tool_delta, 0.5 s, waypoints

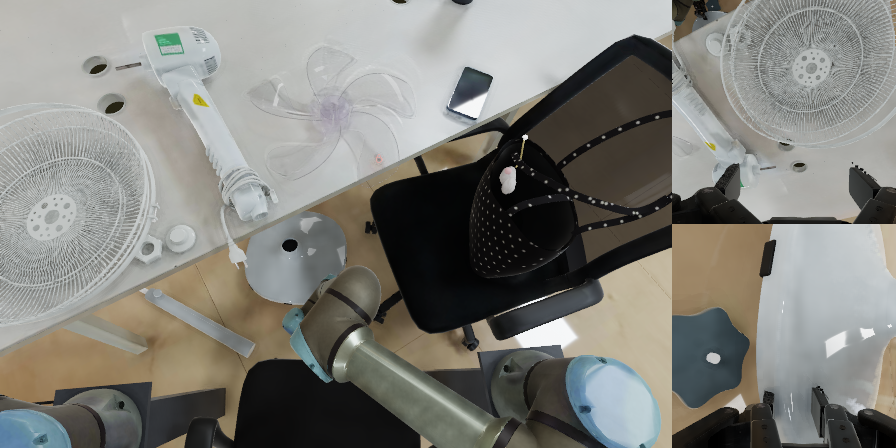R -11 1433 263, -8 71 70, -8 -71 70, 32. L -468 344 254, -3 88 47, -100 0 -8, 87. Camera 1510, 4 93 36, 100 -4 0

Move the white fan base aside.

R503506503500501501468 L500500500
